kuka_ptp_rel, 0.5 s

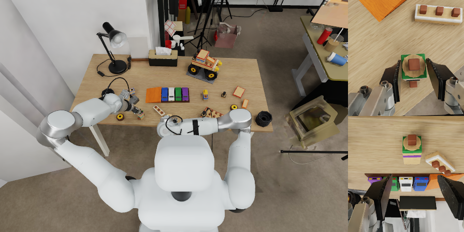R joints 23 77 -67 104 -51 -5 -87, 526 71 88, 71 2 -70, -3 100 0, 59. L joints -69 -43 127 -94 -104 22 15, 582 265 84, 40 -31 -86, -60 -80 1, 30. Camera -171 20 1177, 55 2 -84, 2 -100 -1

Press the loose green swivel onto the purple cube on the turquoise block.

R: GRIP(57.6)
L: PTP_REL {A1 0.00, A2 0.04, A3 0.17, A4 -0.08, A5 0.03, A6 -0.14, A7 0.02}
L: GRIP(47.1)
